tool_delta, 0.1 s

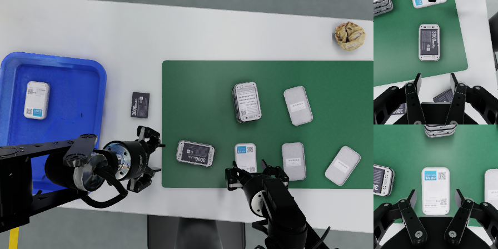R 159 662 -98, -1 94 34, 100 0 4, 74. L -76 603 -74, 36 93 -7, -18 0 -98, 56. Camera 695, -1 100 1, 100 1 0

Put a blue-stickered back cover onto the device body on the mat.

R498500504500500500501 L499500500500500500499
